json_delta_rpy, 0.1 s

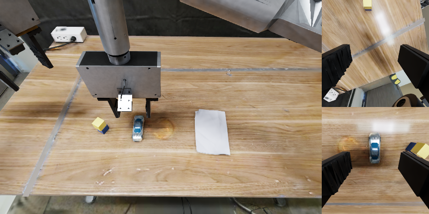R 563 68 107, 0 -1 -100, -1 100 -1, 72. L 592 285 210, 0 0 -100, -88 48 0, 72. Base. Head 0 54. Camera 338 -3 437, 59 0 -81, 1 -100 1

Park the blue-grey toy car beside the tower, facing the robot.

{"done": true}
